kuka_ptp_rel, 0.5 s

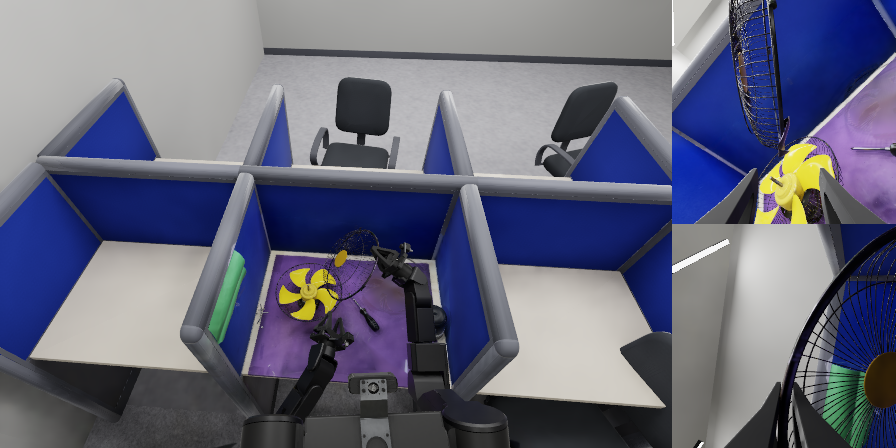R joints -32 0 -1 -82 -114 -11 53, 561 -74 384, 47 76 45, 20 41 -89, 8. L joints 0 -16 -34 116 -34 3 -30, 402 64 238, 96 -27 -4, -22 -68 -70, 43. Camera -106 77 1304, 65 -3 -76, -4 -100 0

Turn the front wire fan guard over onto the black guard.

R: GRIP(0.0)
L: PTP_REL {A1 2.07, A2 -0.13, A3 0.25, A4 -0.58, A5 1.76, A6 -1.75, A7 -0.08}
L: GRIP(43.8)
